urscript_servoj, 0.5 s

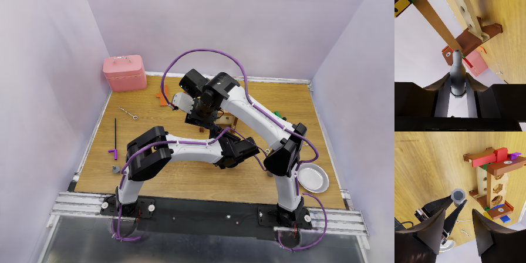R joints 54 118 129 -81 9 -30, 287 13 213, 31 18 -93, 95 -17 28, 48. L joints -69 114 81 -31 -59 61, 299 -21 146, 89 9 -45, -44 47 -77, 24. Camera -171 36 843, 54 2 -84, 6 -100 2
servoj([0.9373, 2.0645, 2.2500, -1.4171, 0.1546, -0.5217]) # right
rq_move(113) # right
servoj([-1.2116, 1.9862, 1.4134, -0.5355, -1.0350, 1.0582]) # left
rq_move(186) # left

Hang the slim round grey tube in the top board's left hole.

servoj([0.9408, 2.0275, 2.1108, -1.3106, 0.1795, -0.5048]) # right
rq_move(115) # right
rq_move(255) # left
